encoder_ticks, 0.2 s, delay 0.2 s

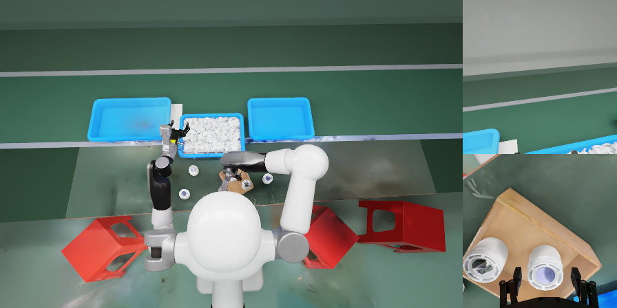R joints 112 13 -131 -103 24 11 50, 332 -41 69, 1 -1 -100, 45 90 0, 68. L joints -13 14 0 -117 -17 54 -3, 561 216 267, 95 -18 -27, -18 -98 0, 69. Camera 56 -20 1273, 32 -2 -95, -3 -100 1
3321,2199,554,873,2322,2176,2622,68,1900,2213,2052,717,1853,2660,2014,69

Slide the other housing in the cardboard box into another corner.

3281,2204,561,883,2297,2188,2619,28,1900,2213,2052,717,1853,2660,2014,69
